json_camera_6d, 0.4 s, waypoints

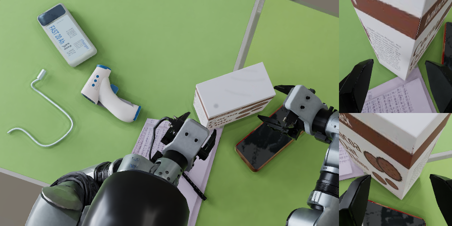R 209 -20 865, -70 -32 64, 53 -83 15, 64. L 63 25 868, 48 -60 65, 82 56 -9, 59. Camera 966, 0 -16 -99
{"right": {"position": [0.209, -0.020, 0.865], "rotation": [-0.487, -0.447, -0.751, 0.529, -0.835, 0.154], "gripper": 0.064}, "left": {"position": [0.063, 0.025, 0.868], "rotation": [0.313, -0.571, -0.759, 0.821, 0.565, -0.087], "gripper": 0.059}}

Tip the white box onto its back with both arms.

{"right": {"position": [0.194, -0.025, 0.878], "rotation": [-0.482, -0.446, -0.754, 0.533, -0.832, 0.152], "gripper": 0.058}, "left": {"position": [0.077, 0.017, 0.870], "rotation": [0.312, -0.568, -0.762, 0.815, 0.573, -0.093], "gripper": 0.046}}
